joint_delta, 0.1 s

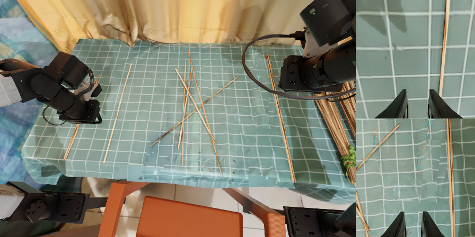R joints 36 89 90 -69 16 34, 312 -238 222, 45 -2 -89, -4 -100 1, 17. L joints -19 89 58 -54 1 -19, 263 306 64, 9 -4 -99, -1 -100 4, 21. Camera 52 1 542, 43 5 -90, 6 -100 -3

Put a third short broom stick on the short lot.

R500500500500500500501 L398611617511510297501
